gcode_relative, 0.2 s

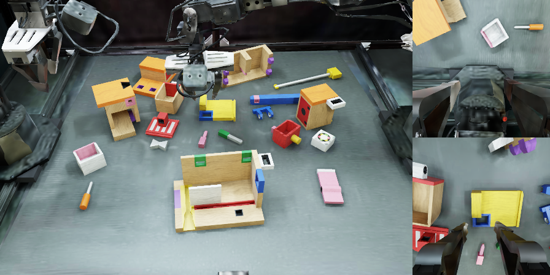R 126 33 59, 0 -6 -100, -5 -100 6, 36. L -3 319 208, 1 -1 -100, -100 0 -1, 50. Camera -562 8 586, 72 3 -70, 1 -100 -3

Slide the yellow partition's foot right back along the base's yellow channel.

T1 G91 G1 X0.1 Y0.6 Z-5.6 A0.2 B0.1 C0.0 S35.4
T2 G91 G1 X0.0 Y0.0 Z0.0 A0.0 B0.0 C0.0 S50.2
